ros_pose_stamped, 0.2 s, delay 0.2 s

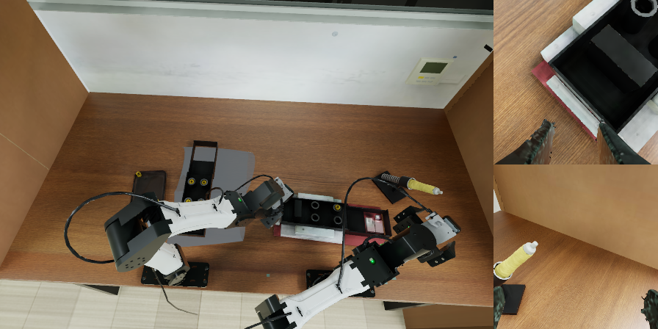R 114 -443 247, 49 -85 -21, -86 -50 1, 93. L 205 -49 100, 40 -48 -78, -75 -66 2, 32. Camera -145 38 925, 52 1 -85, 5 -100 2
right_pose: {position: {x: 0.1138, y: -0.4434, z: 0.2467}, orientation: {x: 0.676, y: -0.386, z: 0.543, w: 0.316}}
right_gripper: {position: 0.0931}
left_pose: {position: {x: 0.2047, y: -0.0486, z: 0.1005}, orientation: {x: 0.862, y: -0.385, z: 0.296, w: 0.146}}
left_gripper: {position: 0.0318}

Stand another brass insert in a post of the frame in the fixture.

right_pose: {position: {x: 0.1138, y: -0.4433, z: 0.2467}, orientation: {x: 0.676, y: -0.385, z: 0.543, w: 0.316}}
right_gripper: {position: 0.0940}
left_pose: {position: {x: 0.2122, y: 0.0692, z: 0.1332}, orientation: {x: 0.912, y: -0.226, z: 0.323, w: 0.113}}
left_gripper: {position: 0.0316}
